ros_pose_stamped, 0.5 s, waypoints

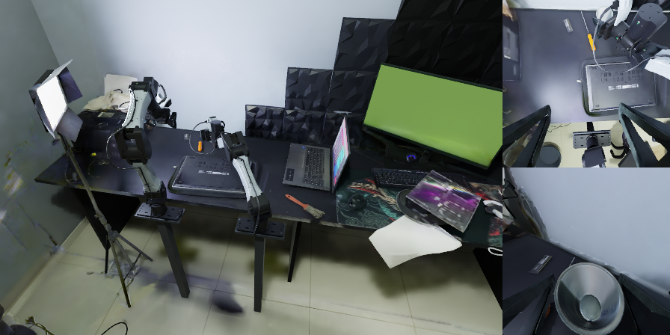R 605 174 78, 81 54 -23, 55 -83 0, 89. L 272 271 297, 43 -3 -90, 0 -100 3, 98. Camera -744 -327 959, 76 14 -64, 18 -98 0
right_pose: {position: {x: 0.6051, y: 0.1740, z: 0.0777}, orientation: {x: -0.750, y: -0.228, z: -0.595, w: 0.177}}
right_gripper: {position: 0.0894}
left_pose: {position: {x: 0.2725, y: 0.2706, z: 0.2975}, orientation: {x: 0.975, y: 0.003, z: 0.220, w: 0.014}}
left_gripper: {position: 0.0982}

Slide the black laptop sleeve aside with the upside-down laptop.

right_pose: {position: {x: 0.5776, y: 0.1575, z: 0.0809}, orientation: {x: -0.776, y: -0.302, z: -0.531, w: 0.160}}
right_gripper: {position: 0.0982}
left_pose: {position: {x: 0.2724, y: 0.2706, z: 0.2976}, orientation: {x: 0.975, y: 0.003, z: 0.220, w: 0.014}}
